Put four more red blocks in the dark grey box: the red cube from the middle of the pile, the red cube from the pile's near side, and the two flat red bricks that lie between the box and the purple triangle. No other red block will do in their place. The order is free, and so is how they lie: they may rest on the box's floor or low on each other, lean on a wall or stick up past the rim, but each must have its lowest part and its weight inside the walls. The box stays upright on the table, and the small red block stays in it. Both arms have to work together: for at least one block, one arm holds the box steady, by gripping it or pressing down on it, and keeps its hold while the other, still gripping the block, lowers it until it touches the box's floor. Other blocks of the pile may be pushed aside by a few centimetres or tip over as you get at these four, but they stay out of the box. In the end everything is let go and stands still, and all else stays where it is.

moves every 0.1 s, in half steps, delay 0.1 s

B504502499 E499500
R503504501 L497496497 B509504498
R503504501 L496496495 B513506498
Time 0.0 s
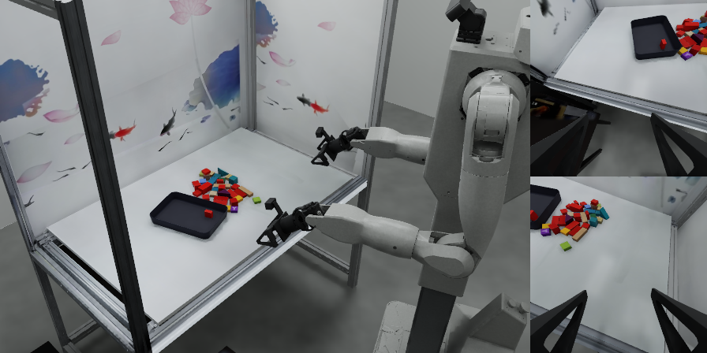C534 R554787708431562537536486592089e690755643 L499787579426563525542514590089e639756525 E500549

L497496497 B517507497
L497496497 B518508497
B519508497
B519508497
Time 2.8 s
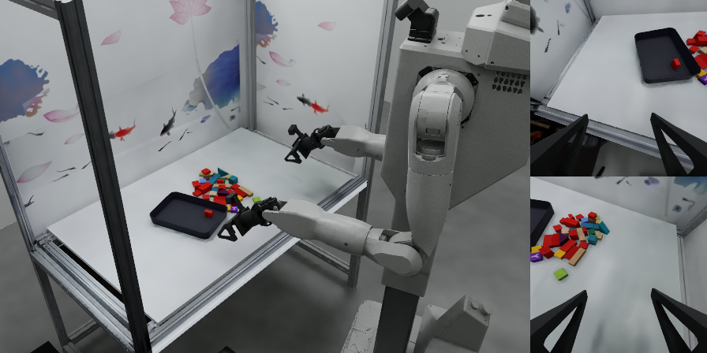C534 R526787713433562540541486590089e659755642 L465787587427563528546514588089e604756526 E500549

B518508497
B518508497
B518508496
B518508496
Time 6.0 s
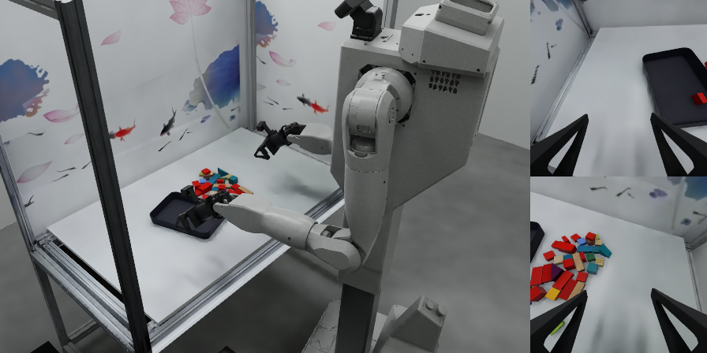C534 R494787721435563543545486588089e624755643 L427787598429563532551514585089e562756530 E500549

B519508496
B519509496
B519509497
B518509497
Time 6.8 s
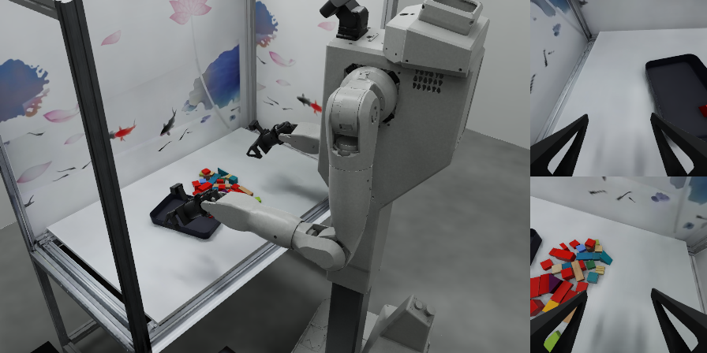C534 R486787723436563544546486587089e615755644 L417787602429563533552514584089e552756532 E500549

B518509497
B518508497
B518508497
B518508497
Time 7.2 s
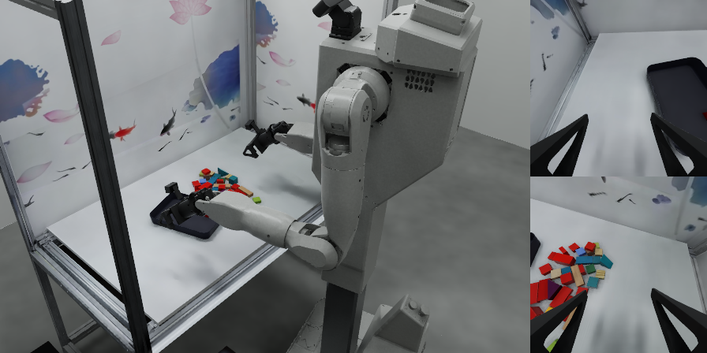C534 R482787725436563545547486587089e610755644 L412787603430563534552514584089e546756533 E500549

B518508497
B518509496
B518509496
B519509497
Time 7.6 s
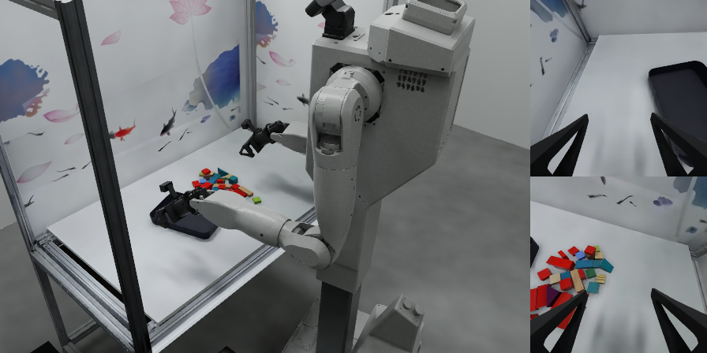C534 R478787726436563545548486587089e606755645 L408787605430563534553514584089e541756533 E500549

B519508497
B519508497
B518508497
B518508497
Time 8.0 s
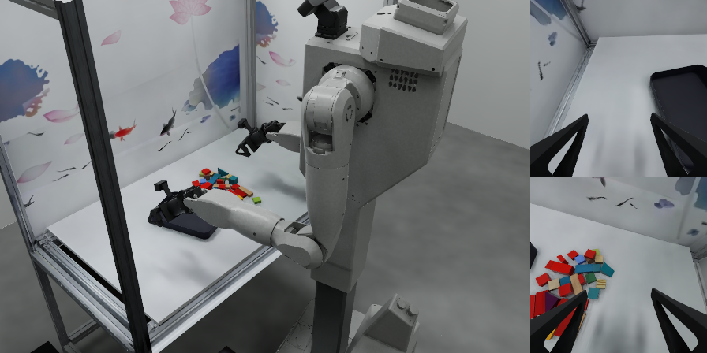C534 R475787727437563546548486587089e602755645 L403787607430563534554514583089e536756534 E500549

B518509497
B518509497
B518509497
B518508496
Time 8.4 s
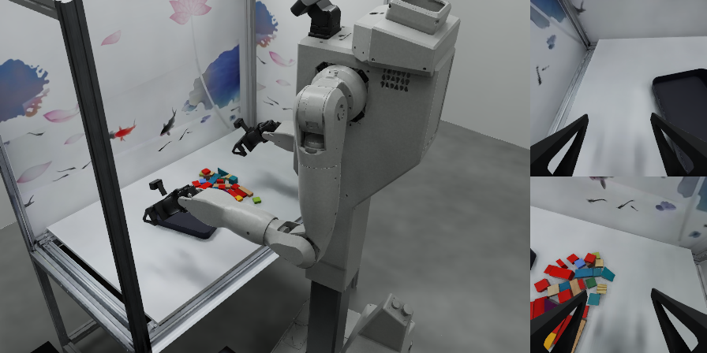C534 R471787728437563546549486586089e597755645 L399787608430563535554514583089e531756535 E500549

B518508496
B518508497
B518508497
B514507498
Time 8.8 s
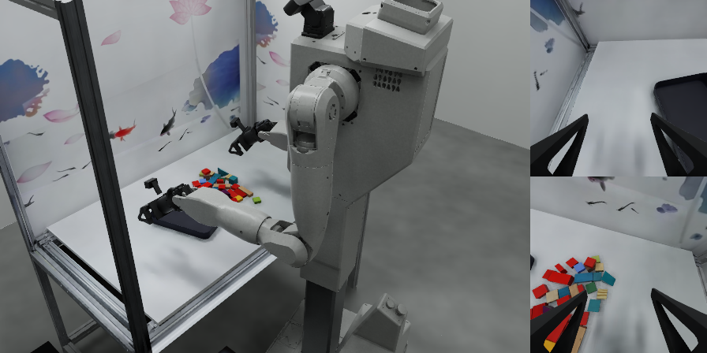C534 R467787729437563546549486586089e593755646 L394787610430563535555514583089e526756536 E500549

B509505499
B505503499
hold
hold
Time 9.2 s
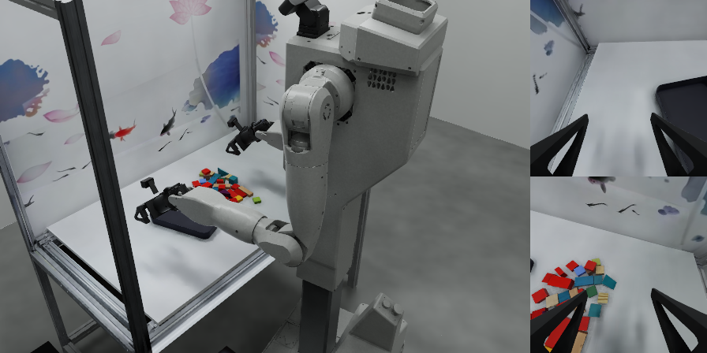C534 R465787730437563547549486586089e592755647 L392787611431563535555514582089e524756536 E500549

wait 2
R501504486503486493500 L513506506499508498500
R501510474509470488500 L525510510497516499500
R506514471513462483500 L535512511495522499494
R518512487515464482500 L536516506495522499494
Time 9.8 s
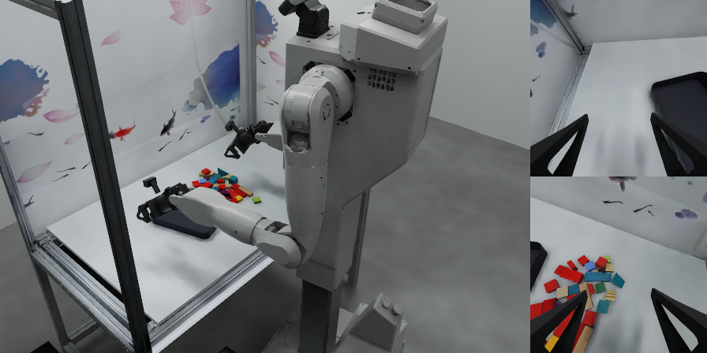C534 R464790723434565537533481592089e596754653 L396788613435564541562514577087e523755532 E500549

R514508484513464483494 L536514506496524500493
R506508475513464483494 L535512507496524500500
R505508478513464483494 L536514509496524500494
R502504480514464484500 L536512509496522500500
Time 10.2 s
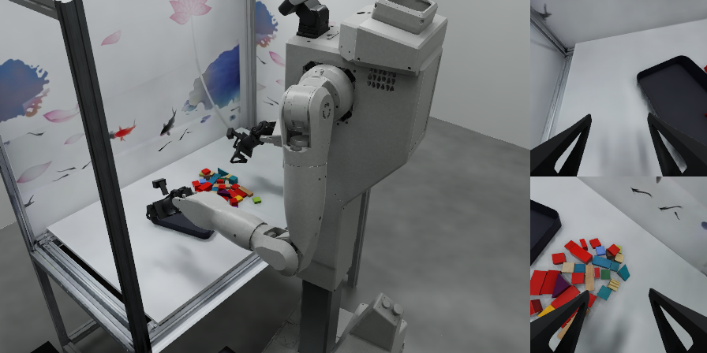C534 R466794716435572525506472596083e604749667 L403791615443566549574515566079e521753522 E500549

R502500485515464486500 L537512510496524500494
R502502485514464484500 L537512510495524499500
R500502481512462486495 L533512508496524500494
R500500484512464486495 L531510509496522500500
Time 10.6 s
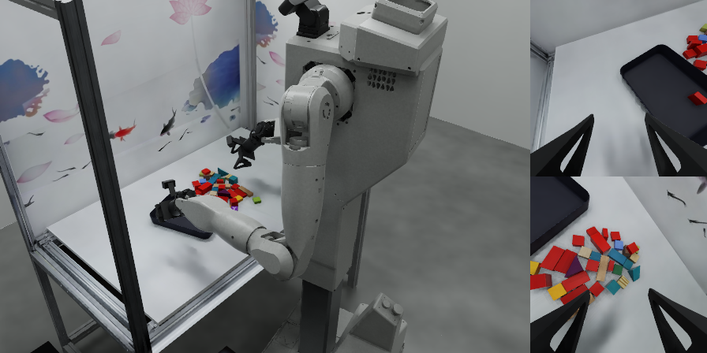C534 R467796708438578512474466590078e607743683 L412794618453568557585516551070e518751514 E500549

R499500487515464486495 L536512509496524500495
R500502484514464484500 L537514510496524500500
R499502482512464486500 L534512510496524500494
R498500485512464486500 L532512511496524500500
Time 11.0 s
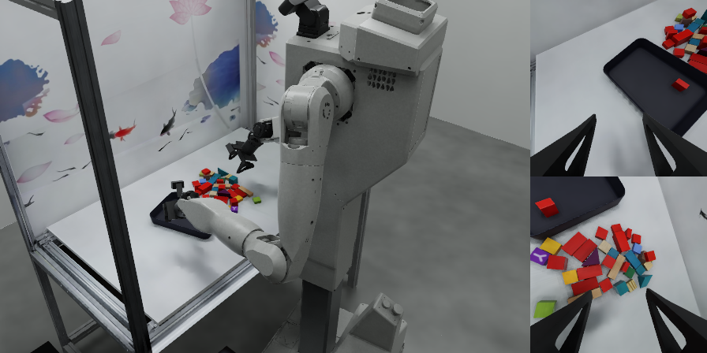C534 R468799701445584502448464578075e605737694 L420797621464570562592516535063e514749509 E500549

R496502486513464487495 L533510512496524500494
R496502486513464487495e475478539 L531508512496522500500
R497502483512464486495 L531510512496522500494
R497504480512464486500 L533510512497524499500
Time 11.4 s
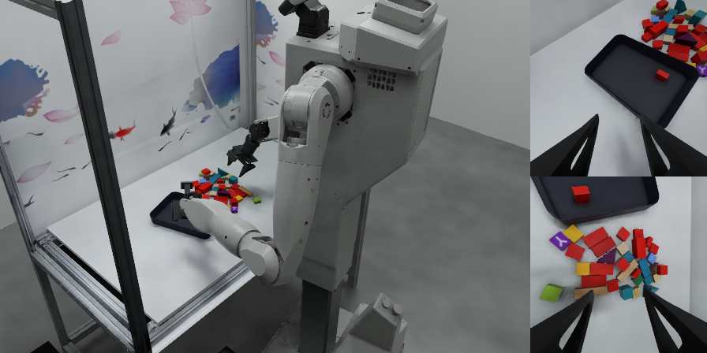C534 R469801695455589495426466558069e600733701 L428799624475572565597515520056e510747505 E500549

R495504480512464486500 L533510512497524499494
R495502484513464487500 L530512510496524500500
R492500484512464488495 L531512512496524500494
R493502481511464487495 L531510512496524500500
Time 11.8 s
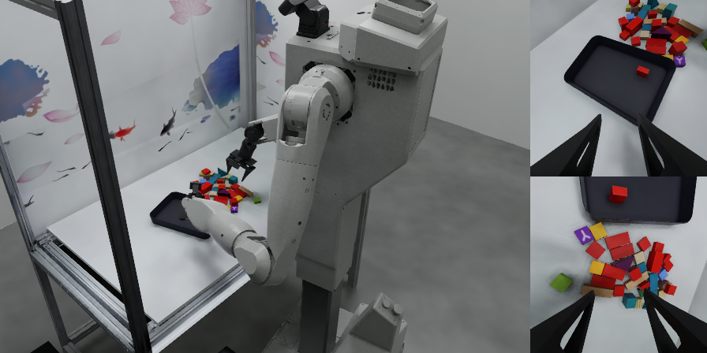C534 R470804688466594491411471534065e594730706 L436802627487574566599514503049e505745503 E500549

R495504480512466486495 L531508512497524499494
R492504479512466486500 L531510512497524499500
R490502476511464487500 L529512513497522502495
R488502472511462487500 L531510512497522502500
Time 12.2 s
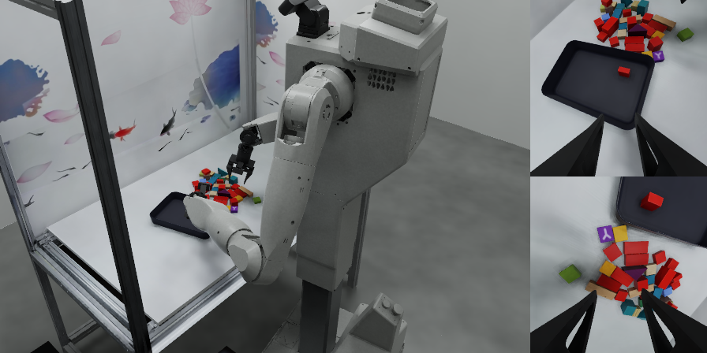C534 R472806684480598492402481508062e587728709 L443804629499576565598514486042e500743502 E500549

R490502471511464487495 L533510512497524499494
R490504471511464487495 L532510514497524499500
R490504471509464488495 L529510513496524500494
R490504471509464488500 L529510513497524499500
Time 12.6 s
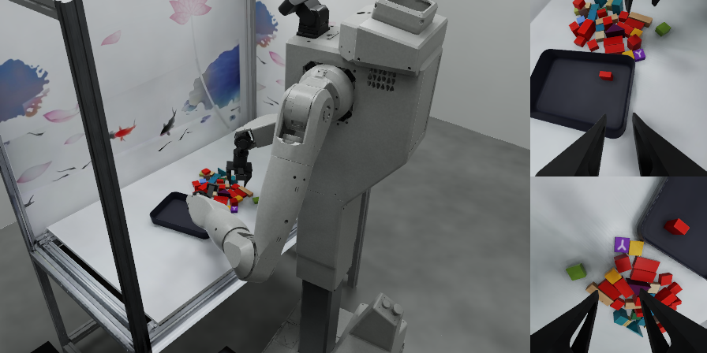C534 R473808678491599494402490485057e580728709 L450806631509577563595512472036e497743503 E500549

R488500484508478493500 L515504510498514501500
R488500484508480493500 L510504508498510501500
R494502483506476491500 L519508507497514499500
R497504483506478491500 L519506507497514499500
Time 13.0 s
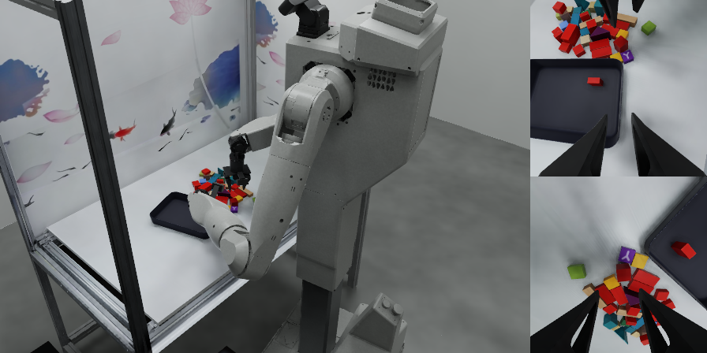C534 R473810675499600498405498468055e574728708 L455808633516578560592510462034e494742504 E500549

R490506487503488498500 L504508507501506502500
R490510499 L498510504
R496514505 L497516499
R498514504 L499514503
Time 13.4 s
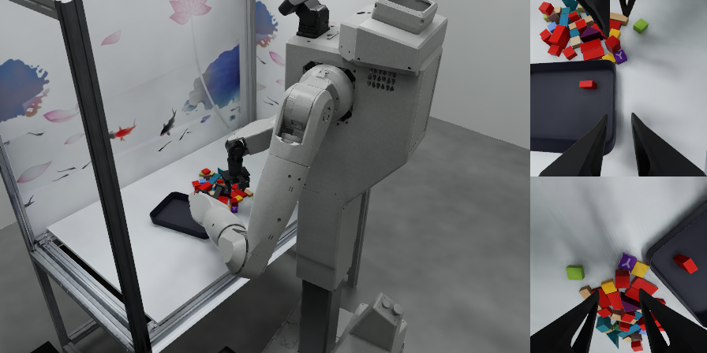C534 R472811673500600500407500463055e571729707 L456810633518578559591511459034e493742506 E500549

R498516501 L499514503
R497514499 L500512504
R498508497 L499506503
R498502497 L500502504
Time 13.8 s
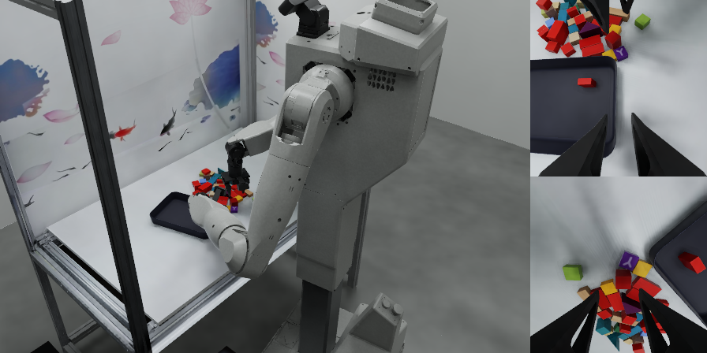C534 R471813674500600500407500463055e570729707 L455812633517579559591510460034e493743506 E500549

hold
hold
R490520506500502500500 L497510514500500500495
R479538512 L493522523500500500495
R483542510 L492530521
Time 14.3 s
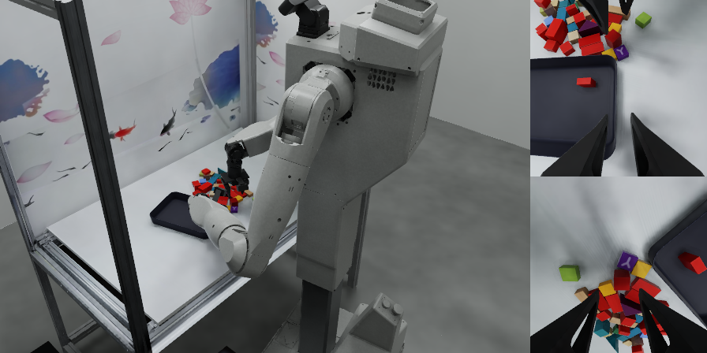C534 R469818675500600500407500464055e569730705 L454815635518579559591510460029e493744509 E500549

R491536501 L494532513
R498526497 L496534505
R499522498 L498534501
R502518499 L499526503500500500492
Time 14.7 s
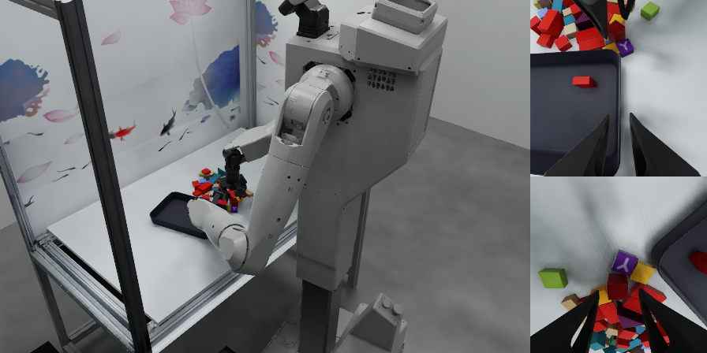C534 R468822675500600500407500464055e567731703 L454821635517579559591510460029e494745512 E500549

R502514499 L499520505503500501492
R500506500499500498463 L499510505503500501475
R499504498499500498463 L499504503500500500480
R500502500500500500476 L501500502500502500492
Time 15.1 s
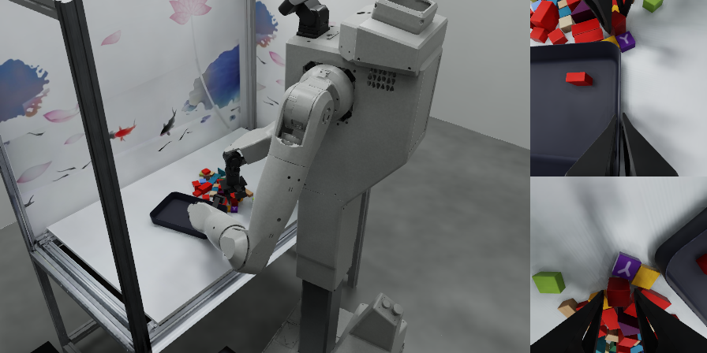C534 R469824675500600500407500463028e567732702 L453823636516578560591512460003e494746513 E500549

R500500500500500500491
R500500500500502500491
R500500500500502500490 L503502498
R500478500 L503504498
R500460500 L502504499
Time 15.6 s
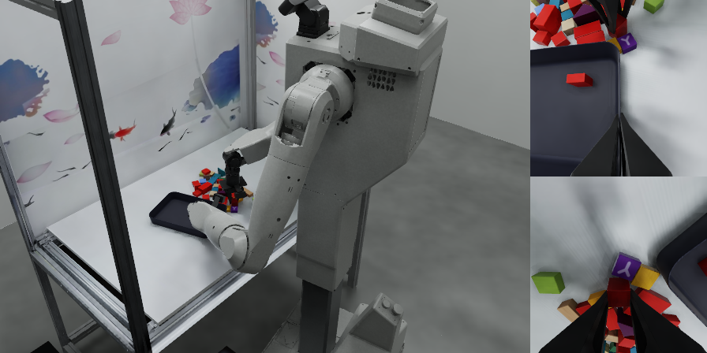C534 R469824675501600500407501463028e567732703 L453823637517578560591512459003e494746513 E500549

R499454498 L502504499
R498472508
R497476511
R498476508
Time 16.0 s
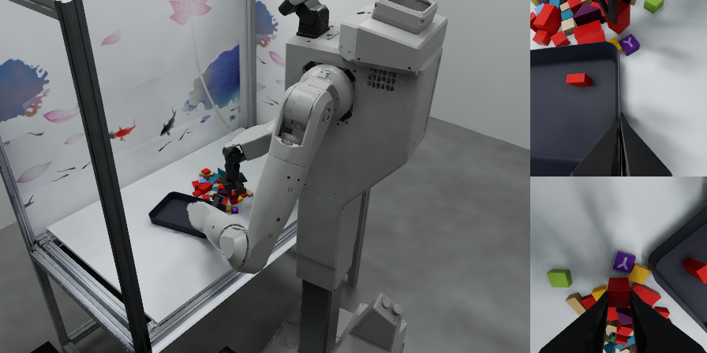C534 R469818673501600499407500463028e568731704 L453823637517578560590512459003e494746514 E500549

R499474505
R494474506
R497478507
R497480507
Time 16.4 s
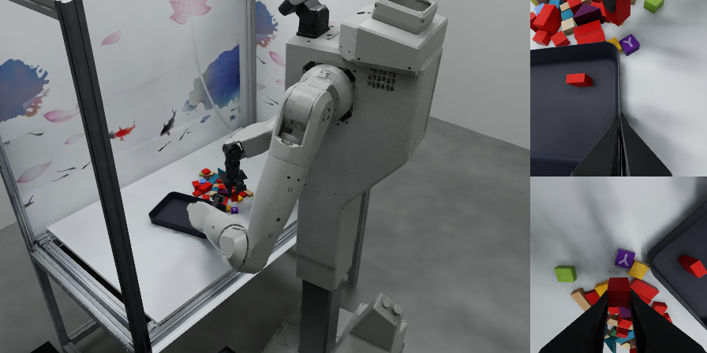C534 R469814673501600499407500463028e568730705 L453823637517578560590512459003e494746514 E500549

R497478507
R497480507
R495486508
R497492507
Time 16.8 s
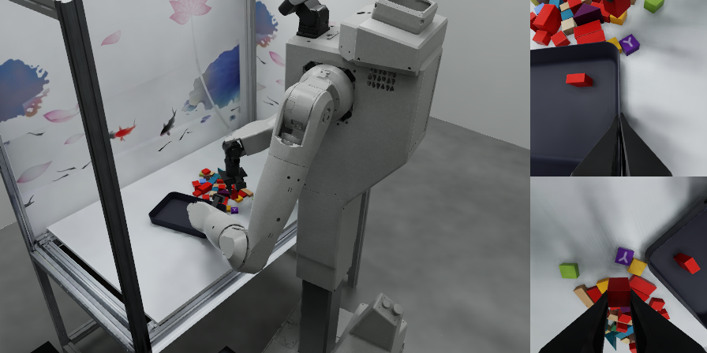C534 R469812674501600499407500463028e568729706 L453823637517578560590512459003e494746514 E500549

R499496505
R499496505
R498496504
R499496505
R498496504
R498496504
hold
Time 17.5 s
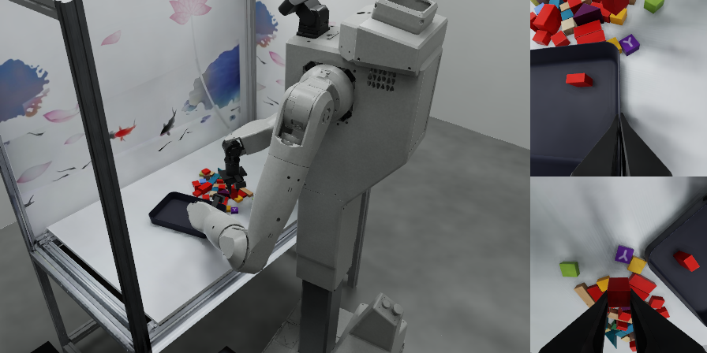C534 R469811674501600500407500464028e568729706 L453823637517578560591512459003e494746514 E500549

hold
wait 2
R474500492500508500490
R447500486500516500490
R422498480498522501490
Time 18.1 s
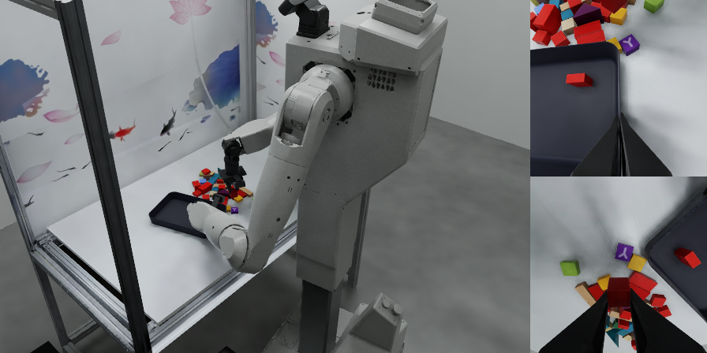C534 R466812676502600501405502470028e565730705 L453823637517578560591512459003e494746514 E500549

R414494466498520504490
R422494468498520501490
R426498475500520500490
R424500476500522500490
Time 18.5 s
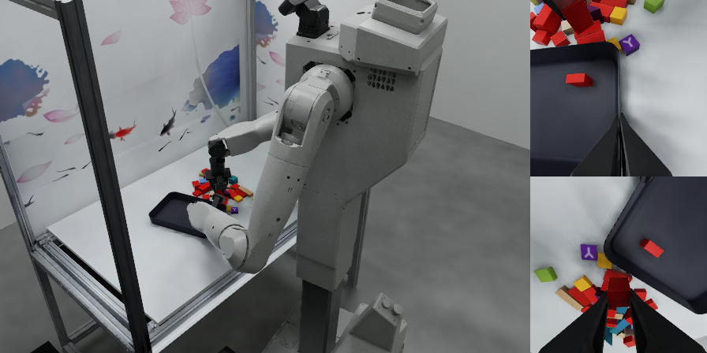C534 R451811671501600500401501484028e553732697 L453823637517578560591512459003e494746514 E500549

R424498476498520501490
R424504471498520501490
R425514473498522501490
R439516476500518500490
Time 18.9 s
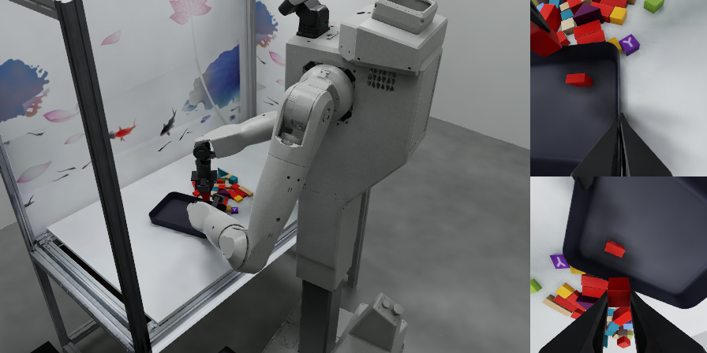C534 R436812668501600500400501501028e540733687 L453823637517578560591512459003e494746514 E500549

R461538479500508500490
R478560487
R493554497
R503540493
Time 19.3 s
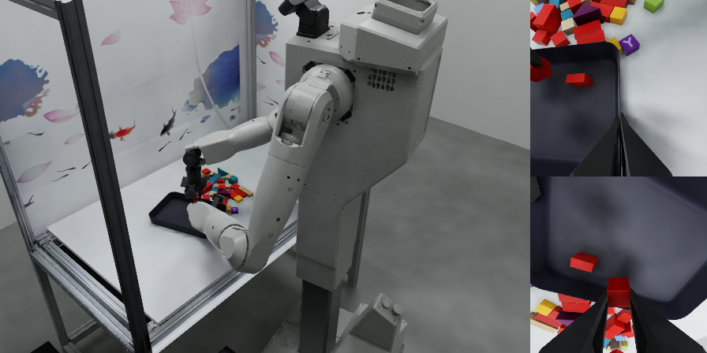C534 R431820666500600500400500504028e534733681 L453823637517578560591512459003e494746514 E500549

R503534493
R502528496
R503518489
R503510489
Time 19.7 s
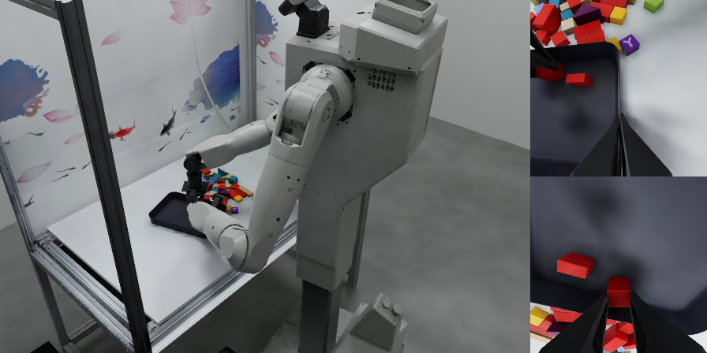C534 R431823667500600500400500505028e533733679 L453823637517578560591512459003e494746514 E500549

R500510493
R501510495500500500520
R504508495500500500520
R504508495500498500515
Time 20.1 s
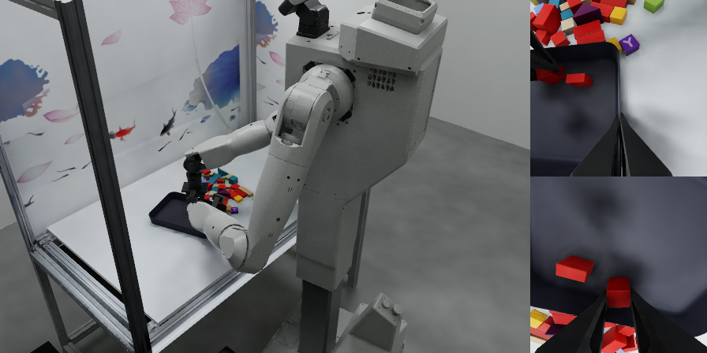C534 R431824667500600499400500505046e533733678 L453823637517578560591512459003e494746514 E500549

R504506495
R504506495
R504506495
R502506496
R503474498
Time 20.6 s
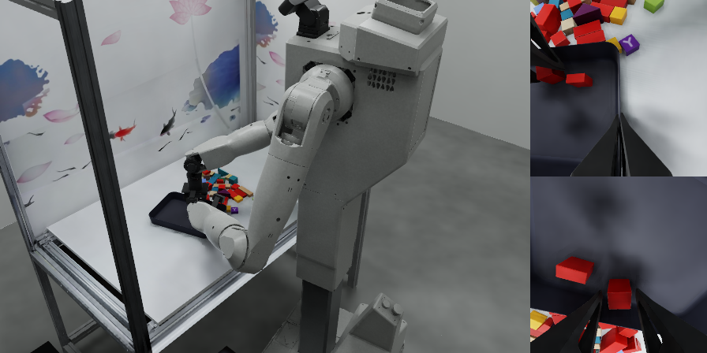C534 R432824666500600499400500504047e534733679 L453823637517578560591512459003e494746514 E500549

R502440499
R521436508488504503512
R548454532477510505512
R548482541484510500507
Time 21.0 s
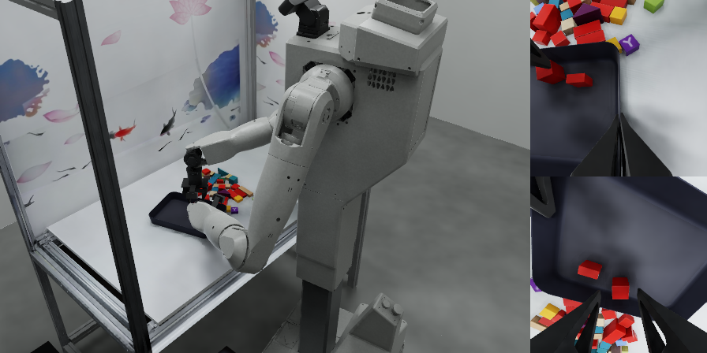C534 R434812666497599489400497507057e540734685 L453823637517578560591512459003e494746514 E500549

R570512542484508496515
R571512525476508498514
R560500510473508502508
R554504523482508501512
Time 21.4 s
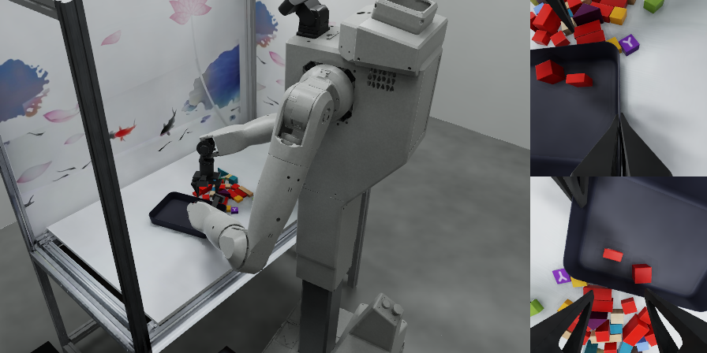C534 R444813669497597476401499511071e551736691 L453823637517578560590512459003e494746514 E500549

R549506526484508500512
R541504517485506502507
R532502511488504500500
R522502505493502500500
